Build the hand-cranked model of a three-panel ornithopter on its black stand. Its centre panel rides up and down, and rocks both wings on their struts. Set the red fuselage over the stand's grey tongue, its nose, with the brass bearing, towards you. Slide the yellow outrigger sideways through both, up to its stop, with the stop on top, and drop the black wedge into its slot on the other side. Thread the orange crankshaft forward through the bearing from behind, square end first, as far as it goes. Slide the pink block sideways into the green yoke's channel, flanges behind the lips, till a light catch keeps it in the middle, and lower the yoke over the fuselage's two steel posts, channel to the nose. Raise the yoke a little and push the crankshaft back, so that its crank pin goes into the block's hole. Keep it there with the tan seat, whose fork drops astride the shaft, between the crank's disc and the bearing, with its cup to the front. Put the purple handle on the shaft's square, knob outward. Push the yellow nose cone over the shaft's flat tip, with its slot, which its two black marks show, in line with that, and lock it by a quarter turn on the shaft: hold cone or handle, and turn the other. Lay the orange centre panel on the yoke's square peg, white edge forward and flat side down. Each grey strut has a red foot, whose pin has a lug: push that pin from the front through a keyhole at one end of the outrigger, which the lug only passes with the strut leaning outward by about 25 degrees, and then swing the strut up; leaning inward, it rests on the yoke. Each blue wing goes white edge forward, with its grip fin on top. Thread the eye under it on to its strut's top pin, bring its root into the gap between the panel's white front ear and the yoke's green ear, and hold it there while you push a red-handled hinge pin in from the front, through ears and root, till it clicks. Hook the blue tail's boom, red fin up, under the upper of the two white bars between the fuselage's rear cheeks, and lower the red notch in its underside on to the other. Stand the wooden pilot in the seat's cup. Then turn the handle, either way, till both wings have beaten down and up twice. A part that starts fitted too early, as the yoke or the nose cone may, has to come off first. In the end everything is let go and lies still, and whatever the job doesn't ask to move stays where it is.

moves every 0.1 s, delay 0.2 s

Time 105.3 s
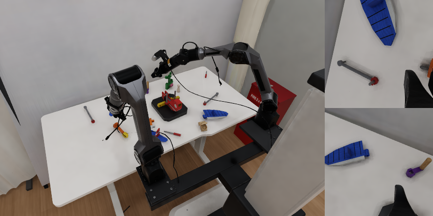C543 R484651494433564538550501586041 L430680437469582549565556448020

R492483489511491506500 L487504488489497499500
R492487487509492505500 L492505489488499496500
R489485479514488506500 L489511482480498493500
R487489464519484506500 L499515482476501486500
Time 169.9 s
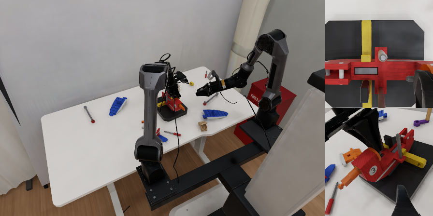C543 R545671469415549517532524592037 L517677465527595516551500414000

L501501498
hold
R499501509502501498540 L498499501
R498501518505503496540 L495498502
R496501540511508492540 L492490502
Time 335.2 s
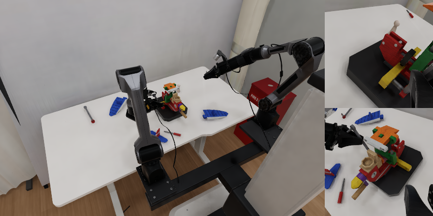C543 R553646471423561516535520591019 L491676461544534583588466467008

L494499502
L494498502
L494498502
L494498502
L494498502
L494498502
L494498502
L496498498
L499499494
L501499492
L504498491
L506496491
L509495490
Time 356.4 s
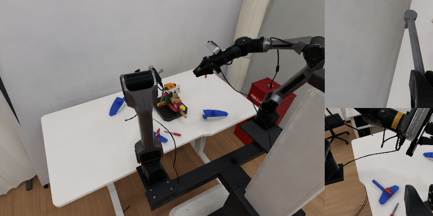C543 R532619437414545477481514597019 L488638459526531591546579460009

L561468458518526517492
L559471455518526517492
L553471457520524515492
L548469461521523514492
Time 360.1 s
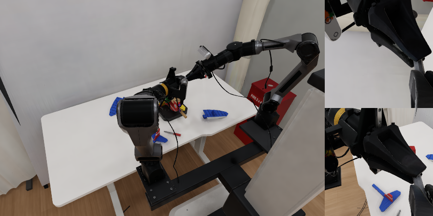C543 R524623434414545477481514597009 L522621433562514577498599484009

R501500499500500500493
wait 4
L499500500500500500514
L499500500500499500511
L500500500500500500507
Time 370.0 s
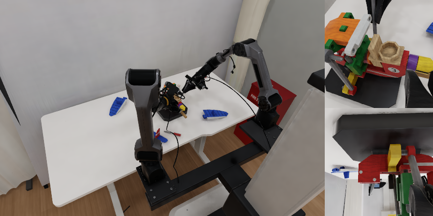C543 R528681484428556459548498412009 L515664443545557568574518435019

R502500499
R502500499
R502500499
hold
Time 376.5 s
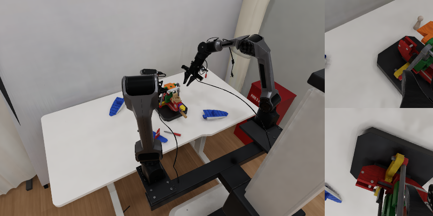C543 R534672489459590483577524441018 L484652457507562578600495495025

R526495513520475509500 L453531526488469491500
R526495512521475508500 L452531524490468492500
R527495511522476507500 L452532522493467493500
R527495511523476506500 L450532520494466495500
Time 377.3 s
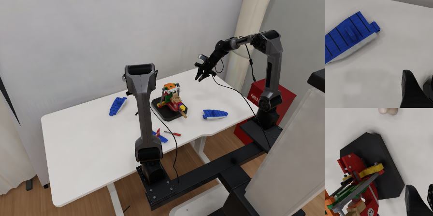C543 R552669497450587495586550507018 L455674475471577556576483562025

R518487495526479504500 L451530505501466500500
R509479485526480506500 L452528503502468502500
R500470470527482508500 L461521500502474502500
R494465459527483510500 L469514498501481503500
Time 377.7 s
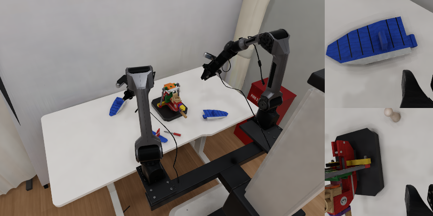C543 R558665495446584504578548541018 L441685478454578542548482586025

R496466452528485510500 L480505497501489503500
R499469449528485509500 L487500497500494503500
R506476451529487508500 L491498497500497502500
R511483452529489507500 L492497498
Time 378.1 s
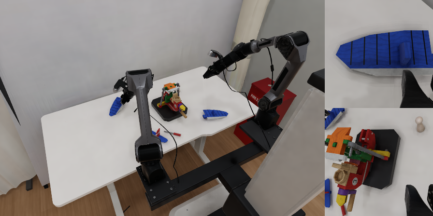C543 R557653481434573517562540567018 L435690477447577536534481592025

R513491463523492504500 L493497498
R512496474517495502500 L492497497
R508500487510498501500 L493497497
R505502495505500500500 L495498498
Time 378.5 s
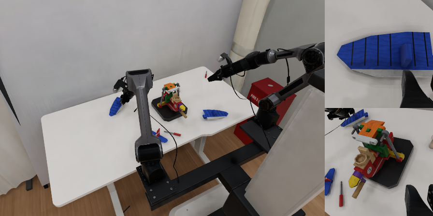C543 R559647467427562527551524583018 L435689477447577535534481592025

R503502499 L497498499
R502502499
R502503499
R502503499
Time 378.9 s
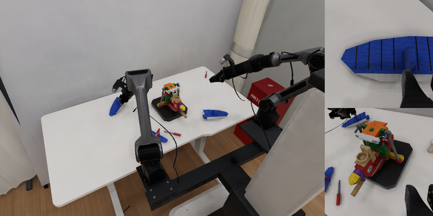C543 R560647466426561529550521584018 L433689477446576535533482593025

R502503499
R502501500
hold
hold
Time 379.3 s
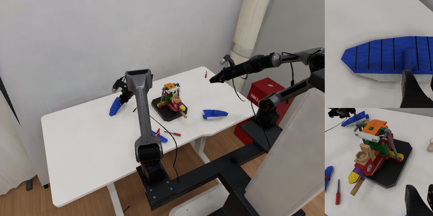C543 R561647466427561530551520584018 L433689477446576535533482593025

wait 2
L496504503
L492509506
L487518510500501501500
L484526512
L486527511
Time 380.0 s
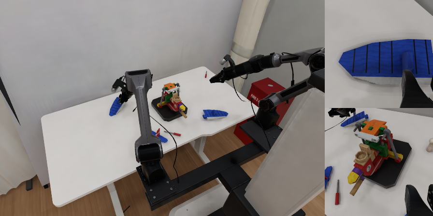C543 R561647466427561530551520584018 L431690479445576535533481593025

L490523510
L494516507
L499512506
L501508505
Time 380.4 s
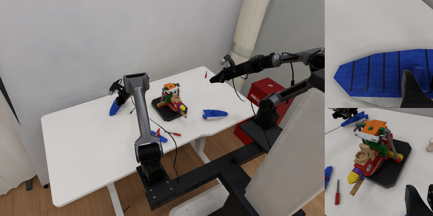C543 R561647466427561530551520584018 L426697481444575534532482593025

L502507504
L503506503499502499484
L503506502499502499484
L503506502499502499492
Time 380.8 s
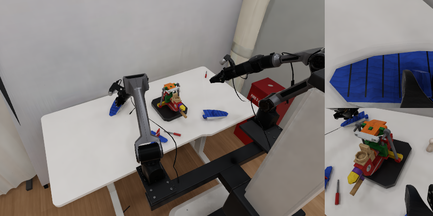C543 R561647466427561530551520584018 L425697481444575534533482593017

L503506501
L503506501
L502504501
L501501501500500500490
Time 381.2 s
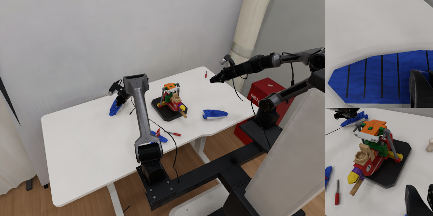C543 R561647466427561530551520584018 L426698482444576534534483593009

L501500501501500500490
L501500500501500500493
L501500500500500500493
L501500500500500500493
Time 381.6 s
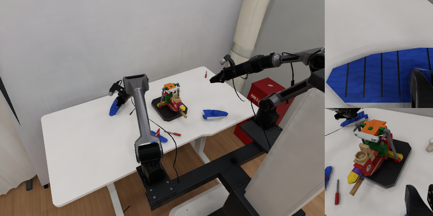C543 R561647466427561530551520584018 L426699482445576535534483592008

hold
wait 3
R499503505497501498513 L501495500
R499505511495503497513 L502490500
R499511525489508493507 L506476500500501500493
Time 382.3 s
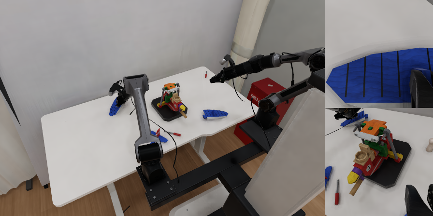C543 R561648466427561530551519584023 L426699482445576535534483592008

R500514537485512490500 L509463500
R503519548483517487500 L522451501500505501493
R507524553483520486500 L533446500500507502493
R512527557485522485500 L544446495499510502493
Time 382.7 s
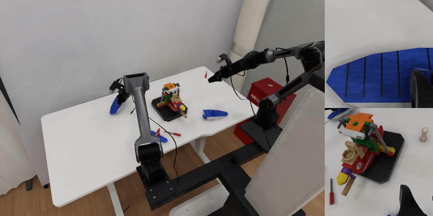C543 R561653475437573527561525575030 L429691482446576536535482592008

R515529559487524485500 L550447492499511502493
R518529561489525486500 L552449487499511502493
R520529562492525487500 L552450483499511502493
R518528562495525488500 L552451478499512502493
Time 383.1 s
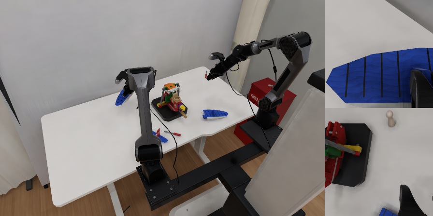C543 R567663493459587526581523554030 L445674481450576542547482587008

R514528562497525488500 L551453474499512502493
R511528564500525489500 L550455469498513502493
R509528564503525490500 L548457465498513501493
R508528564506525492500 L547461460498514501493
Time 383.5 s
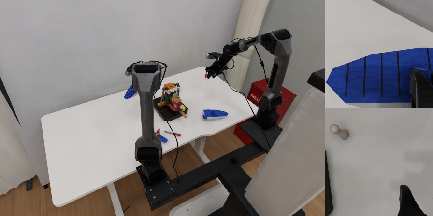C543 R573674513480593529595511528030 L463659475456575549559483579008

R507528564509525493500 L545463456498514501493
R505528564512524495500 L545474457498515501493
R504528564514523496500 L545484459498515501493
R501527561515521498500 L546504470498515501493
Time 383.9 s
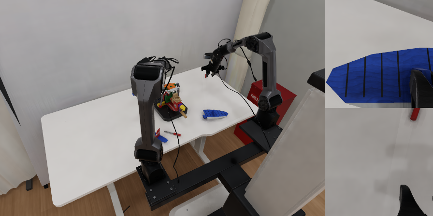C543 R577685533500592539600499502030 L479647462465576555572484568008

R500526558517520500500 L548519479498514501493
R498519545514516501500 L539521488499511501493
R497513533512511502500 L530517494501509500493
R496505519507505502500 L517510498501505500493
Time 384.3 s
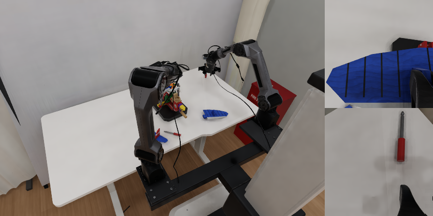C543 R579695552513584552598498479030 L494650453472577558582487556008

R495500510504503502500 L508505499
R494498506 L503502500
R494498504 L502501500
R495499503 L502501500
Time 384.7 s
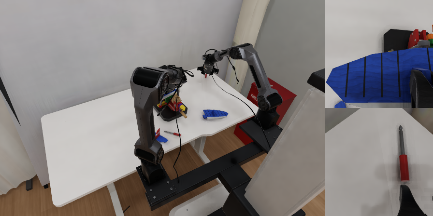C543 R579696556515582556597499474030 L498653453475576559584486553008

R495500502 L502502500
R496500502
R497499501
R498499500
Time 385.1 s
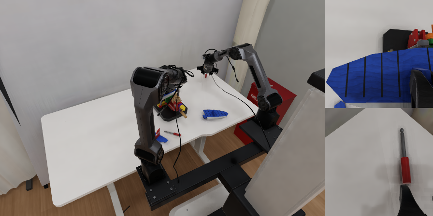C543 R579696556515581556597500474030 L498653453475576560584486553008

hold
hold
hold
R502506505
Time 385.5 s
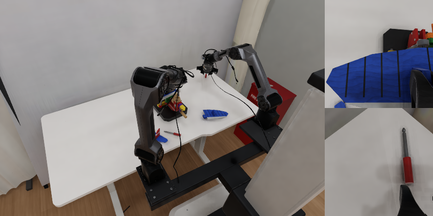C543 R578696556515581556597501474030 L498653453475576560584487553008

R504512509
R506520515501500499500
R507527518
R508525518
R506521516
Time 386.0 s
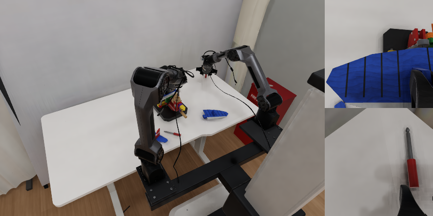C543 R579702560516581557597499474030 L498653453475576560584487553008

R503512512
R501507509
R501503505
R501502503
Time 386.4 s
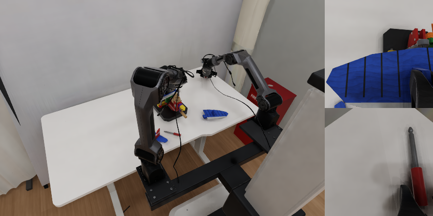C543 R580707564517580557596498473030 L498653453475576560584487553008

R501502501500500502485
R501502501500500502485
R501502501499500501492
R502502501
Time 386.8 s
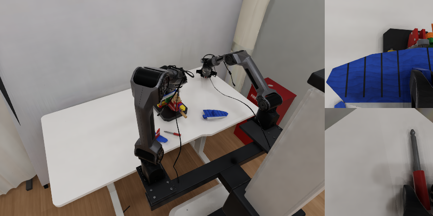C543 R580707564516580557596499474016 L498653453475576560584487553008

R501502500
hold
R500502499500500501491
R500501499500500501491
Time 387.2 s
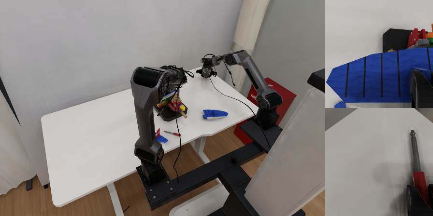C543 R580708564516581557596499474016 L498653453475576560584487553008

R501501499500500500495
R501501499500500500495
R501501498500500500495
R501501498
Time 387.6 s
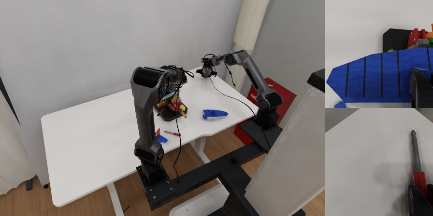C543 R580708565515581557597500474012 L498653453475576560584487553008

R501501499
R501501499
hold
hold
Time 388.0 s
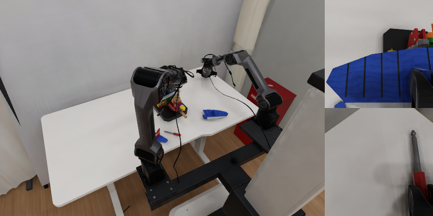C543 R580708565515580558597500474012 L498653453475576560584487553008

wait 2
R500496499
R501490499
R501475497499500500490
R501460497499499501490
R502442492499497503490
R503430488498495505490
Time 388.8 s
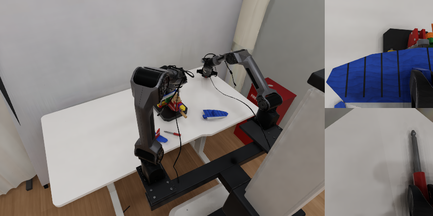C543 R581704562515582555597500474012 L498653453475576560584487553008

R504426481498493506490
R504426476499492507490
R503429470500491508490
R501433467501490509490
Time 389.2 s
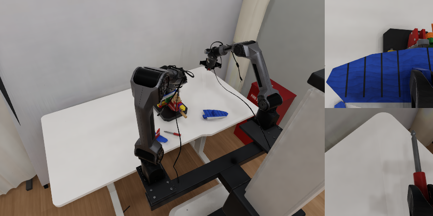C543 R582683556507584553598505479012 L498653453475576560584487553008

R486441466502489511490
R473448465504489512490
R457458463505489513490
R446464460505489513490
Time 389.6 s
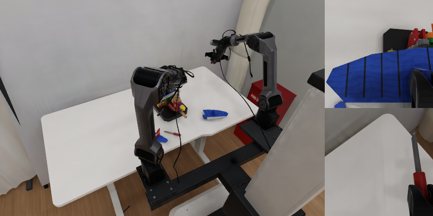C543 R582664544494585552598515488012 L498653453475576560584487553008

R442467456505489514490
R444467453505489515490
R448466451504490516490
R451466449504490516490
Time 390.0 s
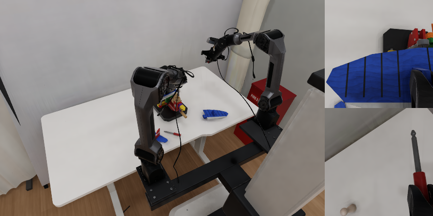C543 R566656529477582552596527499012 L498653453475576560584487553008

R455467446503490516490
R458468443502491517490
R463469440501491517490
R466469438501491518490
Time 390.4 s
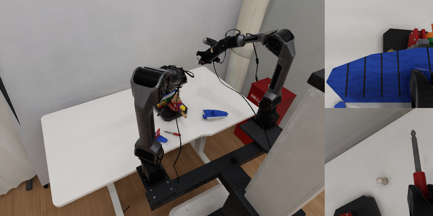C543 R552649510460577549591541510012 L498653453475576560584487553008

R472470436500491518490
R476471434499490518490
R482472433498490519490
R486474432497490519490
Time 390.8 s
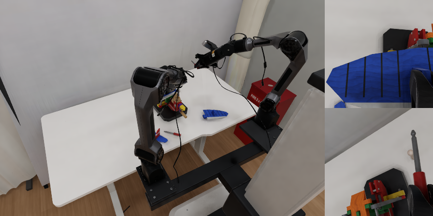C543 R543642488443570543581556517012 L498653453475576560584487553008

R493476431497490519490
R498477430496490519490
R501483437495492519490
R501489445494493518490
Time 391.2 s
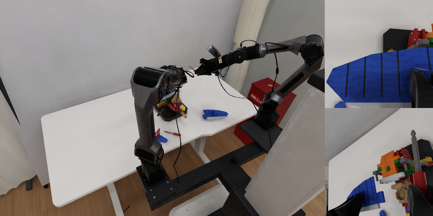C543 R541638463427561531568570522012 L498653453475576560584487553008

R489505468497498514490
R476518487500501511490
R465532498503503509490
R461542501505503508490
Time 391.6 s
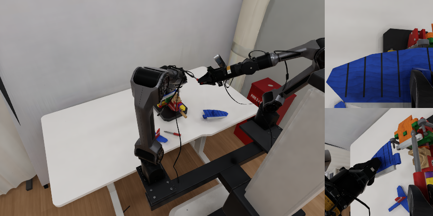C543 R540641449418552524556580520012 L498653453475576560584487553008

R464544493504499510490
R467543483502495511490
R475530480500493511490
R481519480499493510490
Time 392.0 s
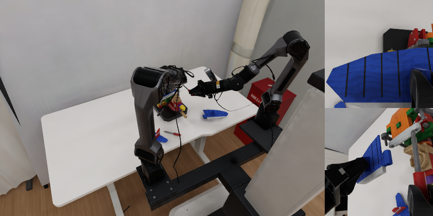C543 R530660448416548526553582521012 L498653453475576560584487552008

R488505487500496507490
R491498492501497505490
R493495496502498504490
R494495498501499503490
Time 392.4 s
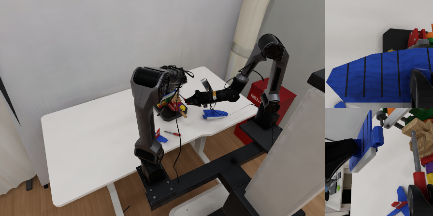C543 R527666444412543522547585522012 L498653453475576560584487552008

R495495498501499503490
R495495498
R496495498
R496496499
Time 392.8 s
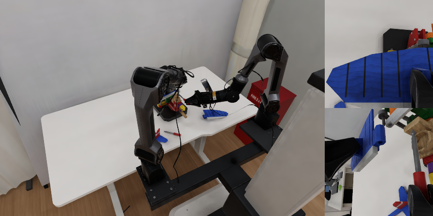C543 R526666444412542522546586523012 L498653453475576560584487552008

R497497500
R498498500
R498498500
R498498500
R498498500
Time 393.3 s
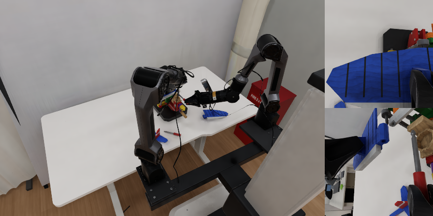C543 R526665443411541521545586523012 L498653453475576560584487552008

hold
hold
L498501503500501499493
L497502505501501498493
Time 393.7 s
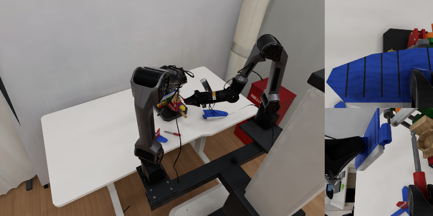C543 R525665443411540521545586523012 L498653453475576560584487552008

L494504509502501497493
L491506511503501496493
L490506511503500496493
L492505508502500497493
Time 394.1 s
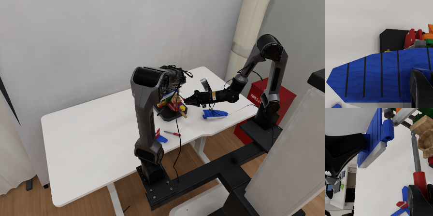C543 R525665443411540521545586524012 L498654455479576562585483550008

L494504507502500497493
L495505507
L495506507501499498493
L495505506501499498492
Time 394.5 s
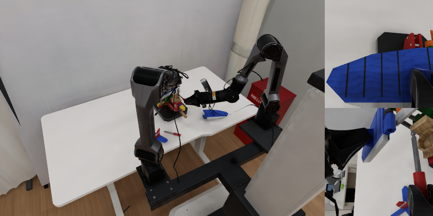C543 R525665443411540521544586524012 L496656458482575563585479549008

L496504504
L496503503
L497502502
L496502501
